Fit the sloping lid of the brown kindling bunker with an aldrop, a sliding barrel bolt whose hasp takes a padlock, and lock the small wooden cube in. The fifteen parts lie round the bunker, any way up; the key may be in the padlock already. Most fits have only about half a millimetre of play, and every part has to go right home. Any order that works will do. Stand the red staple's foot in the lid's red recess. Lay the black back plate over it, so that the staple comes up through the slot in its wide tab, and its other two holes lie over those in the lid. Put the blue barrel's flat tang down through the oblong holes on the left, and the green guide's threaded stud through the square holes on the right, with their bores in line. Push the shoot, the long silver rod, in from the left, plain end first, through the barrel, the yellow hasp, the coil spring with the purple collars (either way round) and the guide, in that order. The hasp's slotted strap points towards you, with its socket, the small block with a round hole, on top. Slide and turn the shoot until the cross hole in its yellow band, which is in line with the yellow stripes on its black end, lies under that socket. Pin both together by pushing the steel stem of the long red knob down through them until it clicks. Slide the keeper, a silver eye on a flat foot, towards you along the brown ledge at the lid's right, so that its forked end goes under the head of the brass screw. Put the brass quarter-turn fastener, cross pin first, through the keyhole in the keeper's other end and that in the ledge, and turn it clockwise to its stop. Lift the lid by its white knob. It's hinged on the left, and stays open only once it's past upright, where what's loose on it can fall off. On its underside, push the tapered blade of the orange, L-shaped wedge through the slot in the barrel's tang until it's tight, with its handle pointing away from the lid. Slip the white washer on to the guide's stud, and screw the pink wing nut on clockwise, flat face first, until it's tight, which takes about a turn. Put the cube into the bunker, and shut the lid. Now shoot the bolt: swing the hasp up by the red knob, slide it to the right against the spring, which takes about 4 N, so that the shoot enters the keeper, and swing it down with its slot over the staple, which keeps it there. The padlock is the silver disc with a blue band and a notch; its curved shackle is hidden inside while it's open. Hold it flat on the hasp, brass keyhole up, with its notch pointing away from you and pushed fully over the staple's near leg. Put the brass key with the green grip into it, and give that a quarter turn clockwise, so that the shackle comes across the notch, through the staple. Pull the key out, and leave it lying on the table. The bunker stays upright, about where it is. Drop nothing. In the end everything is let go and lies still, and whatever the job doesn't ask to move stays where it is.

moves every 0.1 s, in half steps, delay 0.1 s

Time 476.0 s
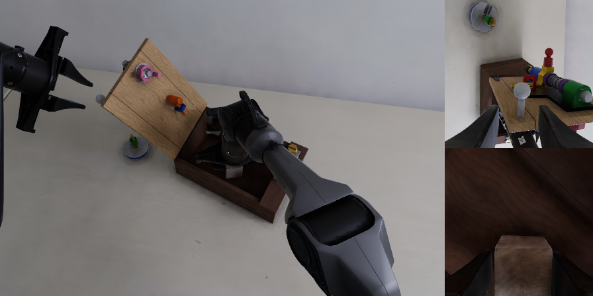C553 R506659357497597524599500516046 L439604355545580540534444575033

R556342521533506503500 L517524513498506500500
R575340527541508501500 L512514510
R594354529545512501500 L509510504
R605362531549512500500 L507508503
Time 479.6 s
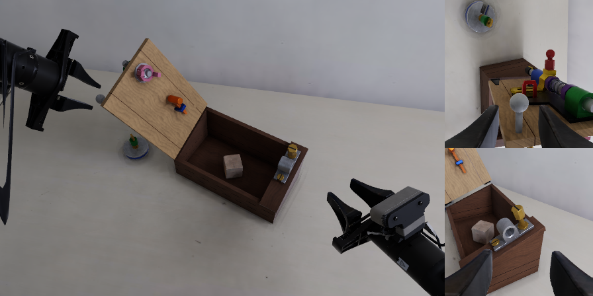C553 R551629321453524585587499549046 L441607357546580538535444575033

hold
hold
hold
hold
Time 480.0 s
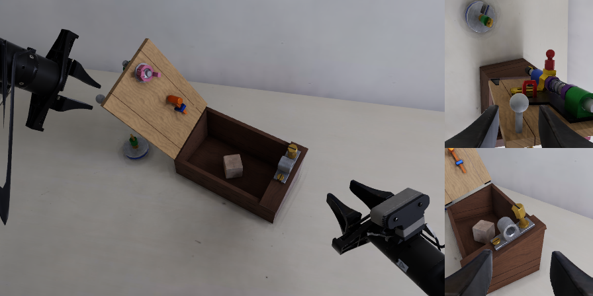C553 R551629321453524585588500548046 L441607357546580538535444575033

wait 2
L507510505
L513522512
L517530515
L519534514
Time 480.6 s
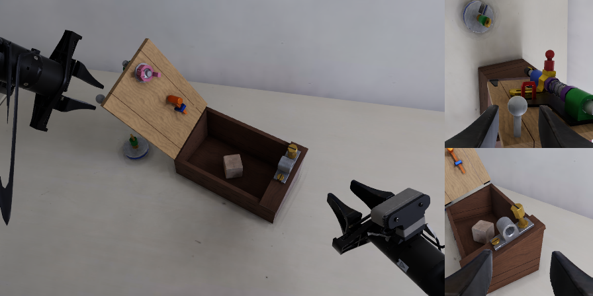C553 R551629321453524585588500548046 L443609359546580538535444575033

L512524508
L507512503
L502504500500500500495
L500500500500500500495
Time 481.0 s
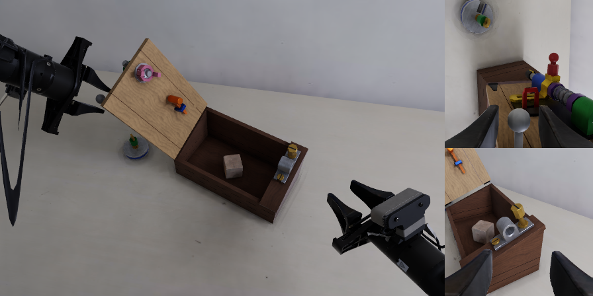C553 R551629321453524585588500548046 L444612360546580538535444575032

L500502500500500500491
L500502500500500500491
L500502500500500500491
L500500498500500500491
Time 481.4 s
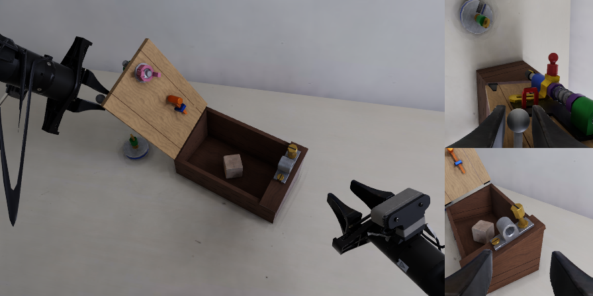C553 R551629321453524585588500548046 L444612360546580538535444575019

L500500498500500500491
L500500500500500500492
L500500500500500500495
L500500498500500500495
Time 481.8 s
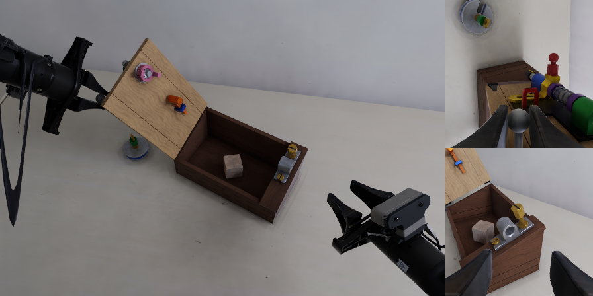C553 R551629321453524585588500548046 L444612360546580538535444575018

L500500498500500500505
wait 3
L512494489502500502500
L524486478503502503500
L547478461506504507500
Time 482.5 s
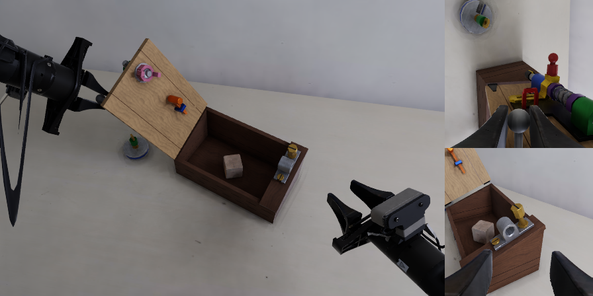C553 R551629321453524585588500548046 L445612359545580540535443575018

L566472447506506511500
L586472435506510509500
L598476430503514505500
L604488431498522498500
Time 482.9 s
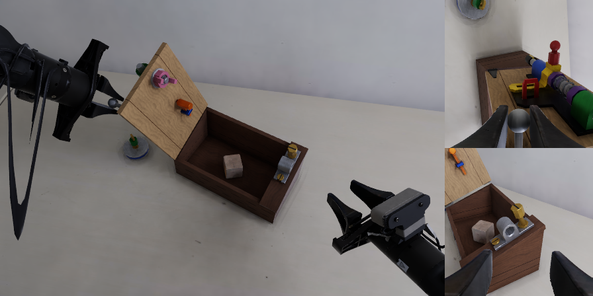C553 R551629321453524585588500548046 L456607351542581541542442570018

L605496435492526493500
L602508439488528490500
L602516443483530487500
L603526447482526494500
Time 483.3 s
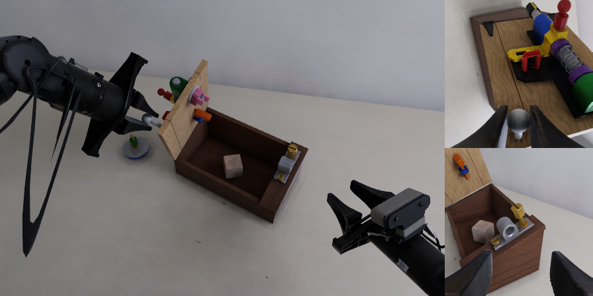C553 R551629321453524585588500548046 L473607340552580531550443565018

L602534452486522501500
L598546461492514510500
L593552466496506517500
L584558474498502521500
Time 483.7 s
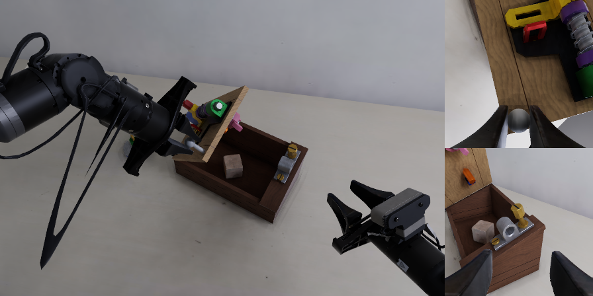C553 R551629321453524585588500548046 L491615333553582520558448563018

L580564481501500522500
L573572488501498524500
L570576493501496524500
L563580499501496524500
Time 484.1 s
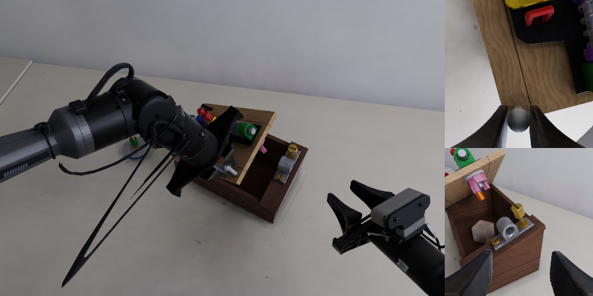C553 R551629321453524585588500548046 L505628329543588519564455562018

L556584504501496522500
L543576509500496520500
L535566511500494518500
L523550511499494515500
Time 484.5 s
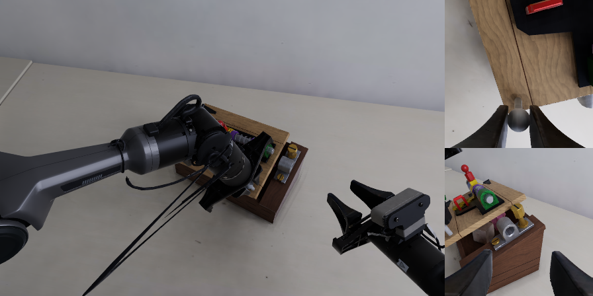C553 R551629321453524585588500548046 L514642330533592520568462563018

L517536511501496512500
L510520508500496510500
L506512507500496508500
L501502504501498506500
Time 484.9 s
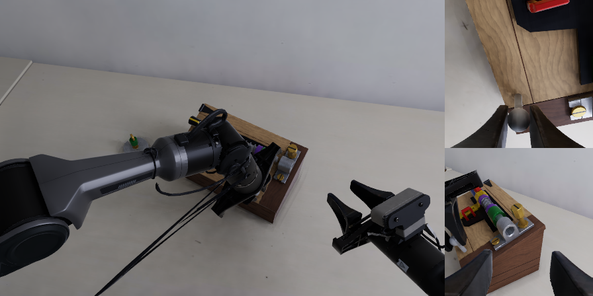C553 R551629321453524585588500548046 L516649331528594520569466564018

hold
hold
hold
L498498502501498504516
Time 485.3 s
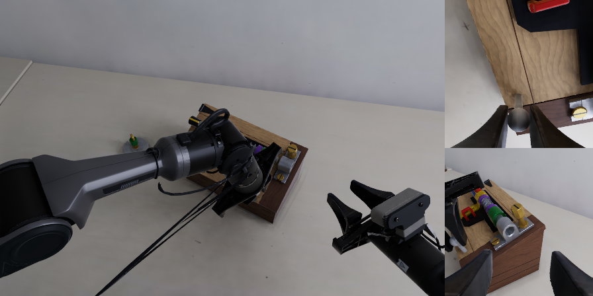C553 R551629321453524585588500548046 L516649331528594520569466564018

L500498502500498502516
L500498502500498502510
L501496504
L501496504
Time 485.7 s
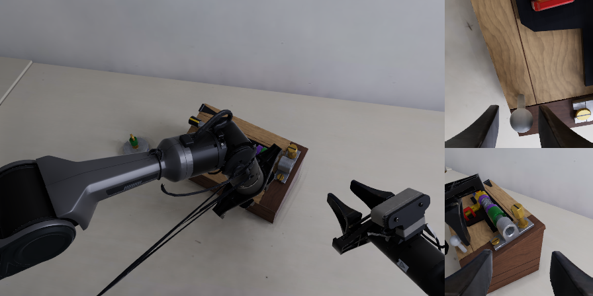C553 R551629321453524585588500548046 L516649331526595520569468565033

L500496502
L496482499
L491468494
L488460492
